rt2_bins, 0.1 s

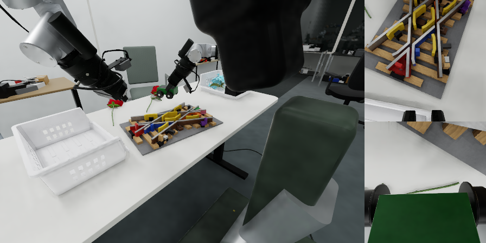R 454 -129 147, 53 26 -80, -44 90 0, 72. L 243 273 242, 14 -60 -79, -97 -22 0, 16. Camera -295 509 447, 62 -62 -48, -70 -71 0

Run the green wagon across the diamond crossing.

0 125 132 129 128 129 132 87 128 128 128 128 128 128 211
